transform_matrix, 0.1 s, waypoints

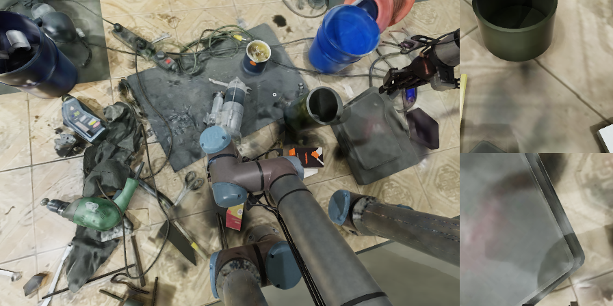R 434 -306 243, -1 0 -100, 34 94 0, 25. L 263 225 51, -35 -32 -88, -69 73 1, 7. Camera 246 367 781, 17 -16 -97, -25 -96 11
right matrix: -0.940 0.341 -0.006 0.434 0.341 0.940 0.003 -0.306 0.006 0.001 -1.000 0.243; gripper: 0.025
left matrix: -0.641 -0.685 -0.346 0.263 -0.608 0.728 -0.315 0.225 0.468 0.008 -0.884 0.051; gripper: 0.007

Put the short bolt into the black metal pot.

right matrix: -0.939 0.343 -0.008 0.435 0.343 0.939 -0.001 -0.306 0.008 -0.004 -1.000 0.243
left matrix: -0.637 -0.691 -0.343 0.295 -0.609 0.723 -0.327 0.181 0.474 0.001 -0.881 0.110; gripper: 0.000
